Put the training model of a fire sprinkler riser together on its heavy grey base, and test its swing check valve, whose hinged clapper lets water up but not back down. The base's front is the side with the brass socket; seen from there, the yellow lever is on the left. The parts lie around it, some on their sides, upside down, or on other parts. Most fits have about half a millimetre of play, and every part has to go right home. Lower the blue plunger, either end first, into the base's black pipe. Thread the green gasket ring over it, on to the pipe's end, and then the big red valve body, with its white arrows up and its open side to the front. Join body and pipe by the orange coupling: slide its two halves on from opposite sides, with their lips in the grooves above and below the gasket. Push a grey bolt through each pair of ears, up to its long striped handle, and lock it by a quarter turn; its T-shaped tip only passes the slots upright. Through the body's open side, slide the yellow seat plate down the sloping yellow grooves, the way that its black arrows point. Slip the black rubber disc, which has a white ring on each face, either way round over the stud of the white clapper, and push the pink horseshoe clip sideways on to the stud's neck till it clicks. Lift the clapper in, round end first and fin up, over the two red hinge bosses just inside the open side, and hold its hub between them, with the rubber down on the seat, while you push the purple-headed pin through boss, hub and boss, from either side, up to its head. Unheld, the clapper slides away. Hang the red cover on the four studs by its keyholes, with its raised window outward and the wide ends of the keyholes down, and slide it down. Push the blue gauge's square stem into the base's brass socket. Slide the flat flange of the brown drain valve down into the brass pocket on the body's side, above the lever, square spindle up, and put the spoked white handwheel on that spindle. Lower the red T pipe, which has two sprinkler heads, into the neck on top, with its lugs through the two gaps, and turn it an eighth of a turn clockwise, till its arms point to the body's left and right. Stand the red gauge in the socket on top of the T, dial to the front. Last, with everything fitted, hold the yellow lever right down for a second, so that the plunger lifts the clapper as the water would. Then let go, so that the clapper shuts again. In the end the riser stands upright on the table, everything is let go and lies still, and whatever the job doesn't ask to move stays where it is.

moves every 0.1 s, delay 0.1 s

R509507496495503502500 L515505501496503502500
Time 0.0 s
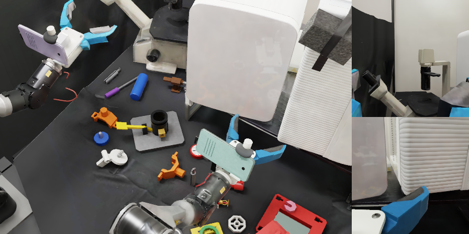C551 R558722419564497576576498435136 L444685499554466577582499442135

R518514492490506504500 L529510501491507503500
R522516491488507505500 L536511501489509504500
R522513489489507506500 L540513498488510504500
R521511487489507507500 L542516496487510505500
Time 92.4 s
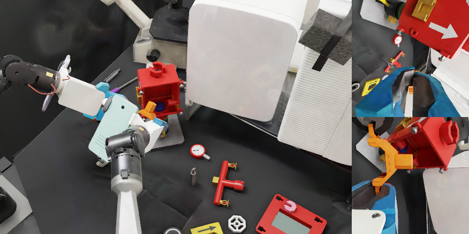C551 R489723418515567573543429556006 L469719428577561518543429556004

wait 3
R500499500500500500526
R500499500500500500526
R500499500500500500517
L502496504
L503495504501498498496
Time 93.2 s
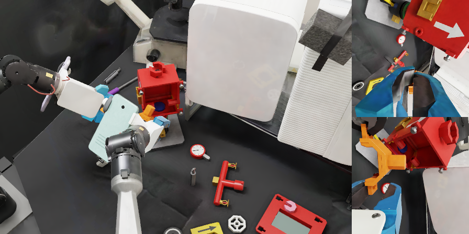C551 R489722418515567573543429556030 L468720426576563516546430555004

L503495504
L502496504
R498494490 L487494501498497499496
R497487481 L472491497496497500496
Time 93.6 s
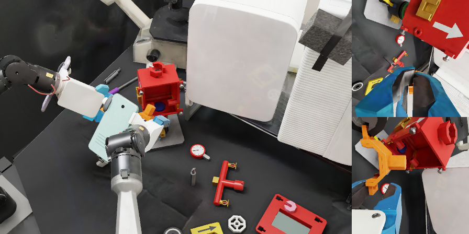C551 R489722418515566573543429555030 L468720427577562516545430556004

R497486479 L469492495495497501496
R498483479500497497500 L467490500493494498496
R499482479499493494500 L466488508492490495496
R500485482499492493500 L472489510493490494496
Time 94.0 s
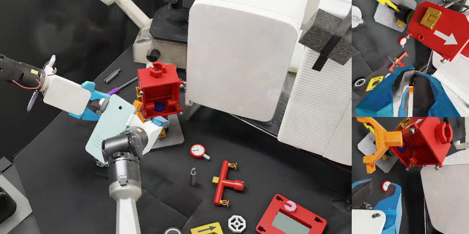C551 R489716413516565574540427556030 L457716428577562518538433564004

R502492488499488490500 L473490515493488493496
R503499493498485488500 L472491521492485492496
R502503496498488491500 L480493515494489494496
R503507500499487490500 L481498517492488493496
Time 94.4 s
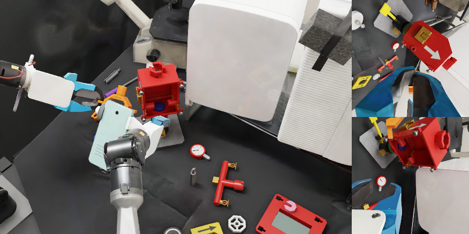C551 R491713410514565575522425562030 L448713436577557527522436573004

R505509503500485489500 L480502519489486492496
R507512507500482487500 L478508524485484492496
R508513509500481485500 L479512525483483492496
R508515511500481485506 L482518523481485493496
